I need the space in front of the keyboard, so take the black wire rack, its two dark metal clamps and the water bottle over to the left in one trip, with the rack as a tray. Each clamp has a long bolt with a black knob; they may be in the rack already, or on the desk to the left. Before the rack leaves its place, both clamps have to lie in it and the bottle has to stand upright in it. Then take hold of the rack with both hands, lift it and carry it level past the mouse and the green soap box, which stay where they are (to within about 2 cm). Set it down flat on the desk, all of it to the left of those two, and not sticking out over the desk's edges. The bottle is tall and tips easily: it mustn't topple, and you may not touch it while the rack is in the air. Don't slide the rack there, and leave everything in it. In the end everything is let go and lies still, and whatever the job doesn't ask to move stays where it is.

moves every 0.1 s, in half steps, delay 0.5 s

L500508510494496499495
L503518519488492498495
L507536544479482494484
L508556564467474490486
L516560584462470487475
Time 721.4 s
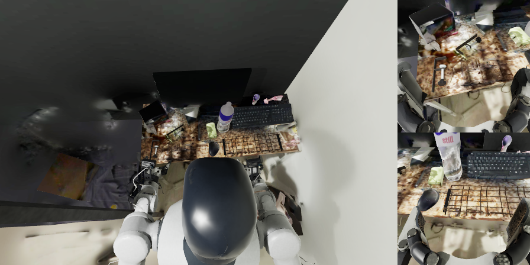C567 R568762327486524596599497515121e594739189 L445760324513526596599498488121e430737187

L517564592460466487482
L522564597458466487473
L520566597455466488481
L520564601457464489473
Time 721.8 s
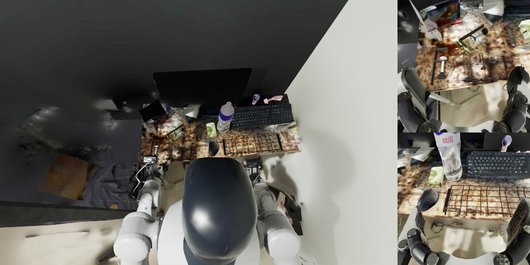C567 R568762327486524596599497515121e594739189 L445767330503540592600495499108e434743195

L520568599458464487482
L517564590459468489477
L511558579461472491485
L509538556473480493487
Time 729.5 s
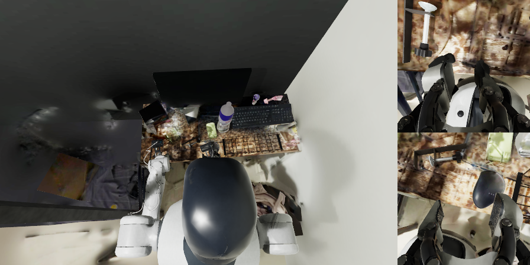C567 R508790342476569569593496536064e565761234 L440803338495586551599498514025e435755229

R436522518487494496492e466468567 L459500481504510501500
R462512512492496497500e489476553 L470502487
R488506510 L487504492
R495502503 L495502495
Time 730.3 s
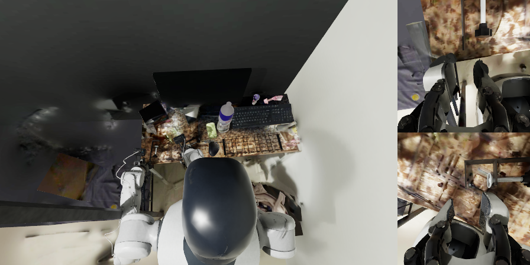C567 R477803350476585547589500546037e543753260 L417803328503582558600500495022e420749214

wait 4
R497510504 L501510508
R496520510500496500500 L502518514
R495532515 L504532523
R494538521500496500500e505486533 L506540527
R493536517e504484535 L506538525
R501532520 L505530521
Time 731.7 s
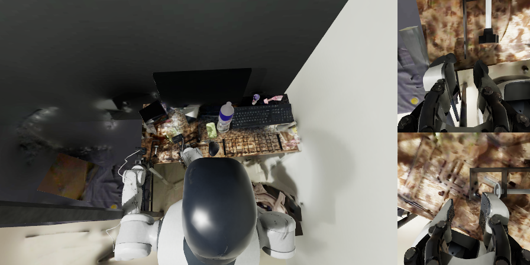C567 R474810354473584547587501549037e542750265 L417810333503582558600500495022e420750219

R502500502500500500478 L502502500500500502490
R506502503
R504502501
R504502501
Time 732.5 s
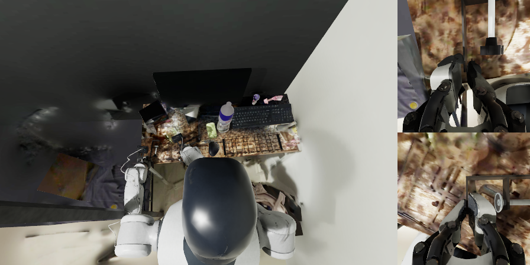C567 R473814356473584546587500550003e542747270 L417814336503581558600500494004e421751223

R504482503e514500511 L498478502
R504494503e512498510 L497488504
R507500505 L498496502
R502498502 L498496502
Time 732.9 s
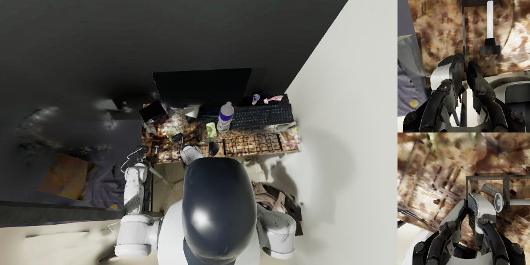C567 R473810356474585546587500550003e543747270 L418811336503582557600500494003e420751222

L498496502
L500496502
R502498502 L500496502
R502498502 L500496502
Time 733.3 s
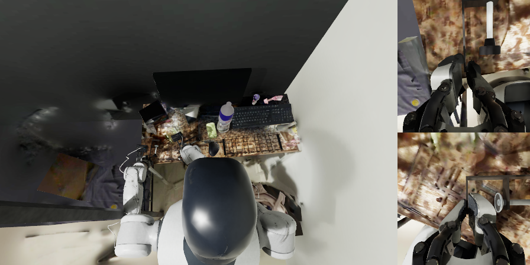C567 R473809356474585546587500549003e544748270 L418809336503582557600500494003e420751222

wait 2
R516496501500502500499 L512496504500506500498
R531492497500506500499 L525494506500512500498
R562484492500514500499 L562488514500528498498
R585476488500518500499 L590482519500540498498
R603472489500520500499 L609476524502546500498
R609472488500520500499 L618476524502550500498
R616476495500518500499 L624476525502554500498
R622482500500516502499 L617478526502552500498
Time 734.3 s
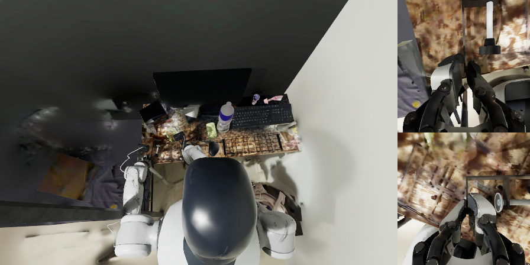C567 R478807356475585547589500547003e548750269 L422808336507582557599500487002e419751223

R629492507500512502499 L617478526500550500498
R632500510500508500499 L619478526500550500498
R636502513500510498499 L623480527500546498498
R635502515500510500499 L624482525500540500498
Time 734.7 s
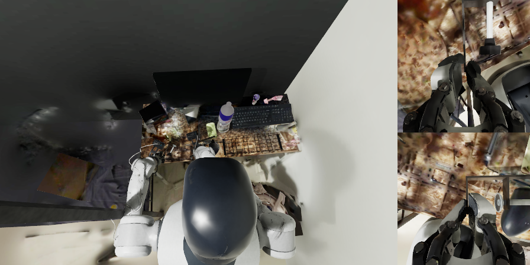C567 R499801354483585550594499534003e561755263 L444804340526582551589500454002e418751231

R635502516500508500499e576488482 L626488523502530500498
R637500517500508498499e574484484 L628490523502522498498
R637500517500508498499 L630496522500518498498
R635500515500510500499 L630496522500514500498
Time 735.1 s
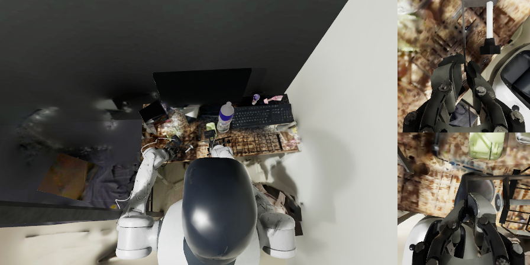C567 R525799355486585551596500527003e576757258 L468800345543582538567500425002e420751246

R640502513500510498499 L631496520500512500498
R639502515500510498499 L631496520500512498498
R639504515500510500499 L628498521500512498498
R638502513500510500499 L628498521500512500498
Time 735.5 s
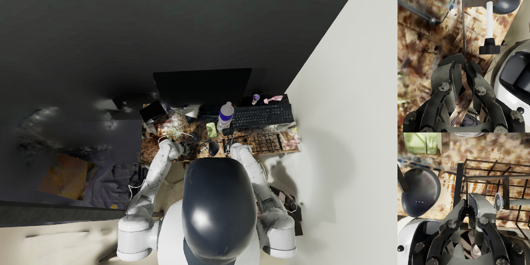C567 R552799358488585552598500522003e590755254 L493799349550582529550500414002e431750260

R638504513498510500499 L623502518500512502498
R633506514498510500499 L615508517500512500498
R591528511500508498499 L569532512500506500498
R548552504 L526552504
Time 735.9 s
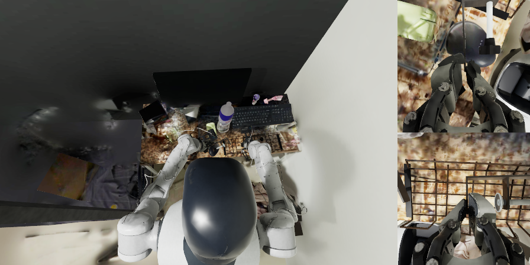C567 R578799362491584553599500516003e600751252 L519798353552581525543500410002e447747271

R511560496 L500558500
R501554496 L500548498e517472519
R496536499 L502530500e513476516
R498526498 L496522501
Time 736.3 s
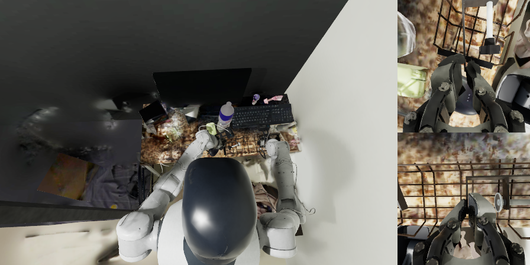C567 R606801365495584554600499510003e607747252 L545800357555580521535500406002e463736282

R498512500 L500510500
R498506500 L496508497
R498504498500500502525 L497508495499502504519
R498504498500500502525 L497508495499502504519
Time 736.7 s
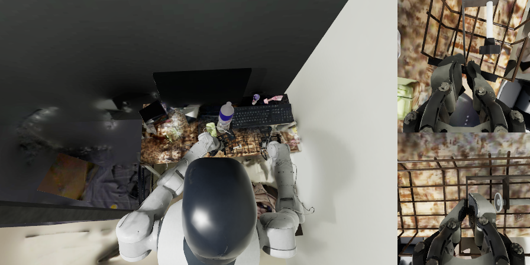C567 R608811365496585553600499510003e606748253 L544811357555581521536500407002e468731285

R498504498498500502517 L498504498500502502514
R498504498
hold
R498504498
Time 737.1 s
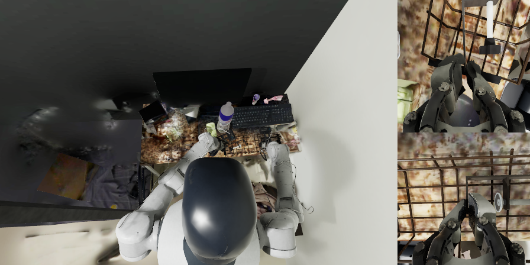C567 R608812365496584554600499510006e606748253 L545811358555581521536500407004e469730286

R498504498
hold
hold
hold
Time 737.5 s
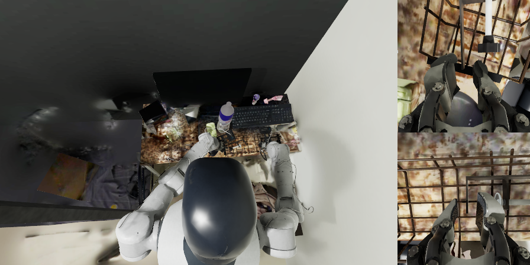C567 R608812365495585553600499510026e605748253 L544812358554582521535500406020e470729286

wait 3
R499488492 L496494497
R501476484 L492488497
R498446473504498499500 L483476495
R494422464508496499500 L475464492
R455416490521488506520 L468454487
R422424517533480510520 L462448484498502498500
